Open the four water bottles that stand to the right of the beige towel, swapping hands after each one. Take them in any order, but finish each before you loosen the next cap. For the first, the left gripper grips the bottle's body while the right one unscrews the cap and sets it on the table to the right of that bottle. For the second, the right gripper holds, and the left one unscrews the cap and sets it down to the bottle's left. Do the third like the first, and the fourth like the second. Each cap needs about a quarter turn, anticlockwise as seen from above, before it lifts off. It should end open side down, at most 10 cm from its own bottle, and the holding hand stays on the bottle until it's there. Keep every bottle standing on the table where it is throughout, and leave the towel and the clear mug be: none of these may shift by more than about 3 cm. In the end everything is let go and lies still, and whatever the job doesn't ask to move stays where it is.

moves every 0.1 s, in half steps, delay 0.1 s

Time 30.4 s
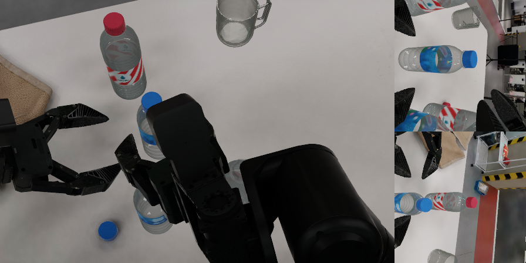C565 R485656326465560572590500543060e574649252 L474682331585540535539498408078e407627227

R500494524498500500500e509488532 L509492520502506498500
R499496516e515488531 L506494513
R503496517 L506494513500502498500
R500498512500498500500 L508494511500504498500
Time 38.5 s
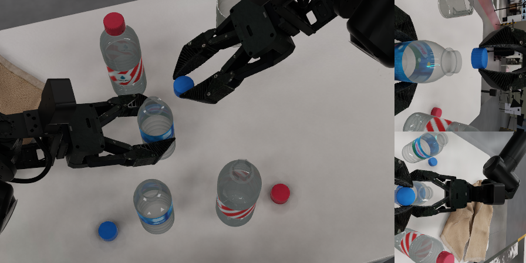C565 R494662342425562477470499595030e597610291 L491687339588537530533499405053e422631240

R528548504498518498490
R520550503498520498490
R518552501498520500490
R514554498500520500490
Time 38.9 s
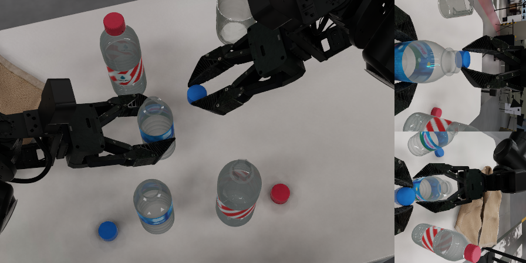C565 R498672344423562488484500599030e603613287 L491687339588537530533499405053e422631240

R512556498500520500490
R509556495498518500490
R509556495498520500490e506530473
R507554495498520500490e505532470
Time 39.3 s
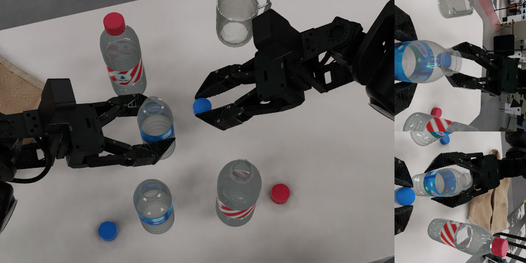C565 R500683344422562500500499600030e605617282 L491687339588537530533499405053e422631240

R501554492498518500490
R501550494500516500490
R499544492500514502490
R499528494498510502490
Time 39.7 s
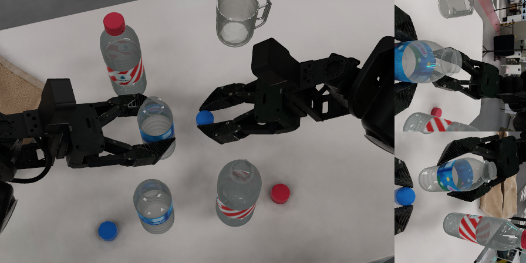C565 R501693344423562511513499599029e606622278 L491687339588537530533499405053e422631240

R501524496498508500490
R500520500500508500490
R501522496500508500490
R500516498
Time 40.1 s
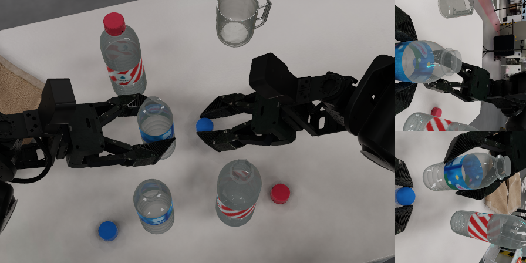C565 R501698344423562516519499598029e605625275 L491687339588537530533499405053e422631240

R498512498498504502490
R498514500500506500490
R500516498500506500490
R499512496
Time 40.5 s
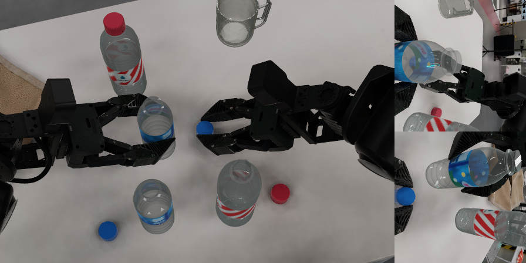C565 R501701344424562519524499597030e605626274 L491687339588537530533499405053e422631240

R498506498500502500521
R500504500500500500521
R498502498500500500517
R500500500500500500507
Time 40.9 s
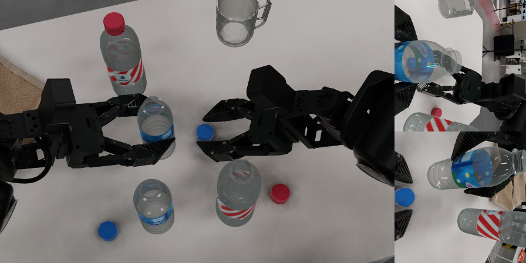C565 R501703343424562519525500597045e605627274 L491687339588537530533499405053e422631240

hold
hold
hold
hold
R497492504 L500500500500500500526
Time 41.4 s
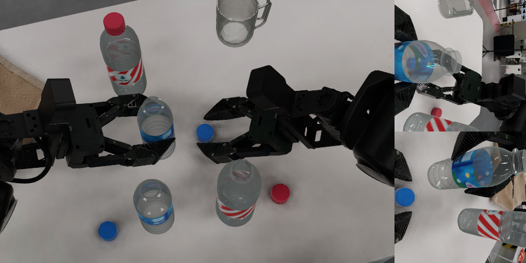C565 R501703343424562519525500597049e605627274 L491687339588537530533499405053e422631240

R497482506500498502500 L500500500500500500526
R494468511502496502500 L485488492500500500521
R493458517502496502500 L470474483500502502509
R493454521501494504500 L458468483
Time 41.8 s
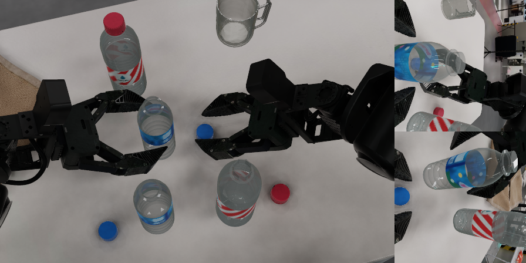C565 R500699344423562518523500597049e605626275 L488687338587539530533498406077e420630239

R494458523501494504500 L461464488502500502500
R495460530501496504515 L460456496499500504500
R491456531503494505515 L460448500499500504500
R484448540503492507531 L456432519501500506500
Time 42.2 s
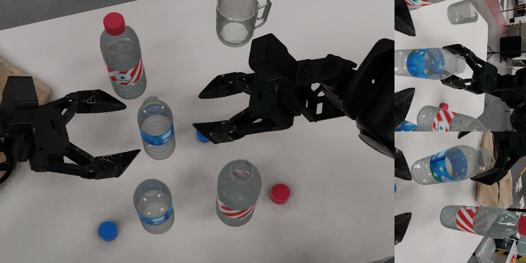C565 R499691348421559514518500598056e603623278 L478681335585542530534498406078e412626235

R478442547503490507524 L455426531501498508500
R472442550503490509518 L462418549500498510493
R468444550503490509508 L467420556498498512493
R465456541501490506500 L477424559500498510488
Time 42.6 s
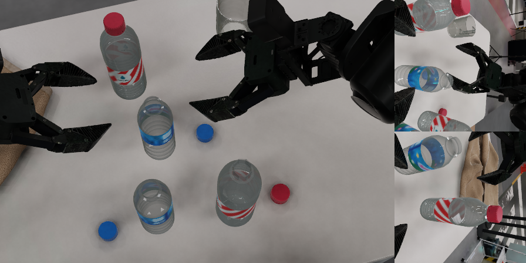C565 R494680356417555508510500599084e598621284 L468669342581549531536497407076e407619238

R464460537501492506500 L485434556500498510491
R472476522501494504500 L494456540499500508494
R473480518501494504500 L500458538499500506493
R471482516501494504500 L500464538497500506495
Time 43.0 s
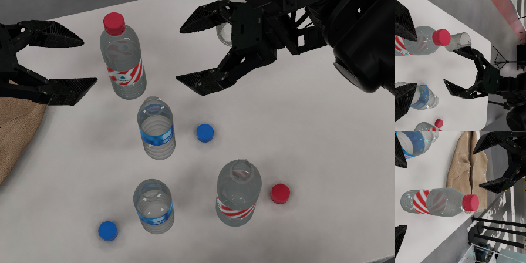C565 R488673362414551504504500600085e589619289 L464659351577555531539499408065e409611246

R472482514 L502462537499502506500
R476486510500496502500 L505468531499500506500
R481490507 L508474528
R483492507500498502500 L511478522502502502500
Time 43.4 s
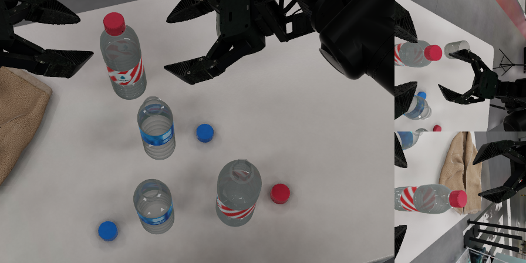C565 R483670365413549501501500600085e583618292 L462653358575559531540498408061e412606252

R485494504 L507484517499502504500
R489496504500498502500 L510484514
R489496502 L510484514
R491498505500498500500 L510488514
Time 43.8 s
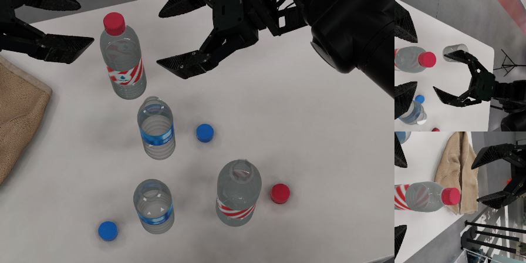C565 R481668366412548500500500600085e579617293 L463651361573561531540498408061e415604256

R489496502 L510488514502502502500
R491496503502498500500 L513488510
R496498501 L511488506
L508494501
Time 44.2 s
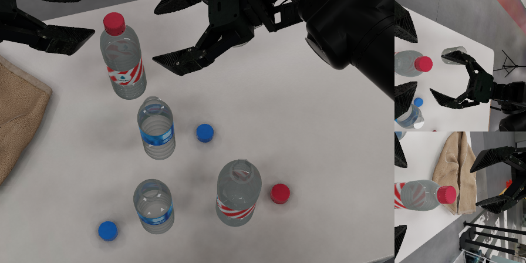C565 R479667367412548499499500600085e577617294 L463649364573561531540499408061e417602258

L508496499
L508496499
L508496499
L508496499
L508496499
L506496501
L504496501
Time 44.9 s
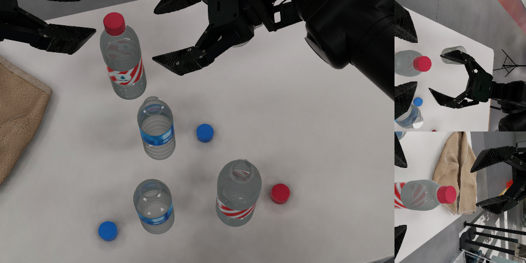C565 R479667367412548499499500600085e577617294 L464649364573561531539499408061e417602258

hold
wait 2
R482510497 L510508504
R464518496 L519518505
R457522493 L525524506
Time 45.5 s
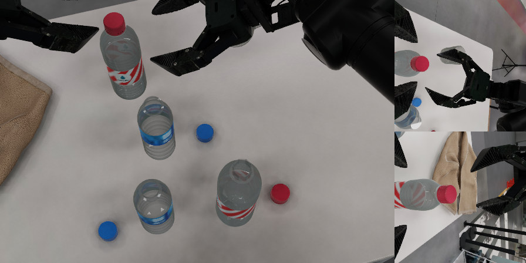C565 R477669367412548499499499600085e575617294 L465649364573561531539499408061e418602259

R462518496 L521524505
R468516497 L515520504
R482508499 L508514501
R486508500 L508514501498498502490
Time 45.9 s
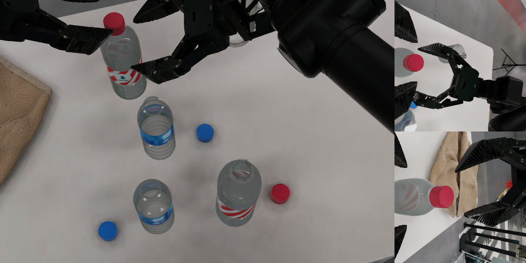C565 R470672366412548499498500600085e568617294 L469652366573561531539499408061e421603260

R486508502 L510512502498498502490
R482508499 L512510502500500500492
R486506500 L510510502
R488506500 L506512501
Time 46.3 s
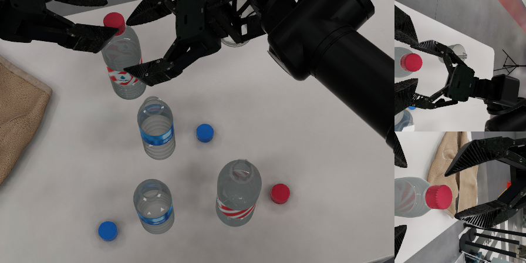C565 R467674366412548499499500600085e564617294 L471654366573562531540500408052e422603261

R488506500500500500495 L506512501498500500495
R488506500500500500495 L506510501498500500495
R492504501500500500467 L506508501500500500469
R496502501500500500469 L502504500500500500471
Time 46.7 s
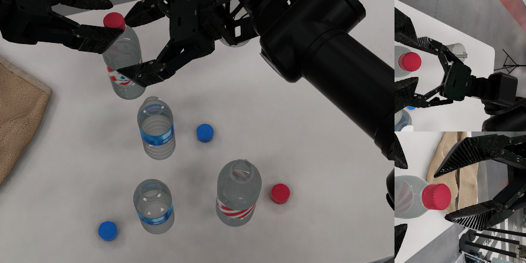C565 R465675366412548499499499600079e561617294 L472655367573562531540499408044e423604261

R498500500500500500477 L502504500500500500479
R500500498498500500491 L500504500500500500490
R498500498498500500493 L500504498498500500490
R498500498500500500493 L502504498498500500490
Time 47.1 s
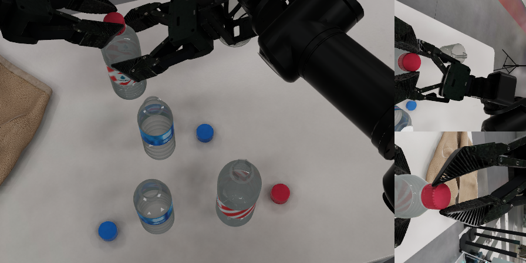C565 R465675366412548499499500600059e560616294 L472655367573561531540499408030e423604261

R498500498500500500493 L500504498
L500504498
L500504500
L500504500
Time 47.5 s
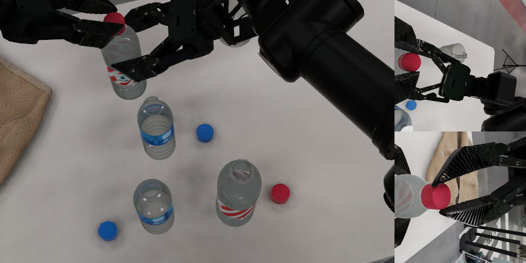C565 R465675366412548499499500600059e560616294 L472655367573561531539499408030e423604261

L500502500500490500490
L500500502500480500490
L498500500500470500490
L498500500500464500490
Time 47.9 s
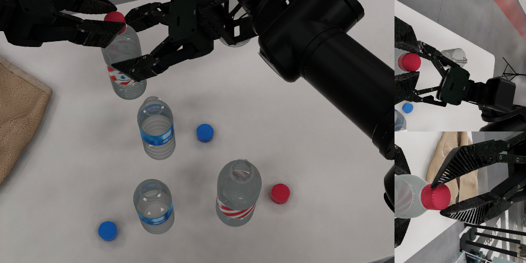C565 R465675366412548500499500600059e560616294 L472655367569562538549498413030e420606258

L498502498502462500490
L498500498502462500490
L498500498500462500490
L496500497500462498490
